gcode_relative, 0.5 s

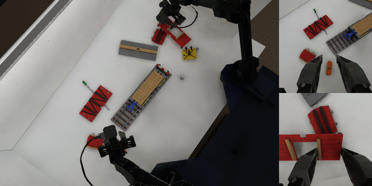R 447 -357 38, 7 23 -97, 99 -16 3, 57. L 298 273 161, 47 -33 -82, -58 -81 0, 36. Camera 177 251 1280, 13 -17 -98, -80 -60 0

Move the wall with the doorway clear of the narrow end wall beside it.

T1 G91 G1 X46.9 Y-9.6 Z25.5 A-2.6 B-0.6 C15.2 S14.9
T2 G91 G1 X0.0 Y0.0 Z0.0 A0.0 B0.0 C0.0 S35.7
